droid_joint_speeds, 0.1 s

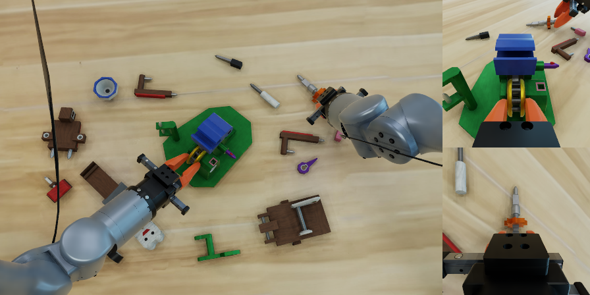R joints 30 118 -61 5 -18 -15, 445 -234 31, 54 -4 -84, 55 -74 38, 29. L joints -49 120 -26 -66 4 -2, 330 46 65, 62 -62 -49, -71 -70 0, 20. Camera 138 1 756, 30 -2 -95, -8 -100 0

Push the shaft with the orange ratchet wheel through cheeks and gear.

[-0.03, 0.04, 0.00, -0.05, 0.02, -0.03, 0.69, 0.00, 0.00, 0.00, 0.00, 0.00, 0.00, 0.94]
